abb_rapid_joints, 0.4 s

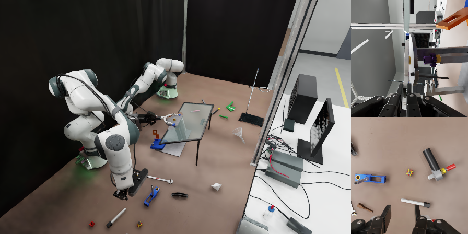R joints -4 1 -19 -117 1 116 -28, 502 -741 279, -4 4 -100, 4 -100 -4, 40. L joints -80 67 -24 -71 94 54 -51, 234 -64 180, 91 39 12, 13 1 -99, 8. Camera 954 -1103 1122, -39 70 -60, 88 48 0
T_ROB_R: MoveAbsJ [-4.2,1.5,-18.9,-116.9,1.1,115.8,-27.7], vmax, fine, tool0;
T_ROB_R: g_MoveTo 40.4;
T_ROB_L: MoveAbsJ [-80.1,67.3,-23.8,-71.1,93.7,53.6,-51.0], vmax, fine, tool0;
T_ROB_L: g_MoveTo 8.1;

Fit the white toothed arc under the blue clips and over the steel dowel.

T_ROB_R: MoveAbsJ [-4.2,1.3,-19.0,-116.8,1.4,115.6,-27.6], vmax, fine, tool0;
T_ROB_R: g_MoveTo 40.0;
T_ROB_L: MoveAbsJ [-80.7,67.8,-23.0,-70.2,94.1,53.4,-49.5], vmax, fine, tool0;
T_ROB_L: g_MoveTo 0.0;
